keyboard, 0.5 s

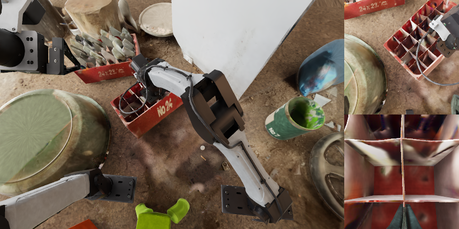R -106 606 344, -13 97 18, 77 -2 64, 2. L -280 255 236, 3 89 45, 100 0 -8, 98. Camera 789, -4 92 39, 100 4 0

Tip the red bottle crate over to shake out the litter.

R> d23 f41 s24 k1 x1
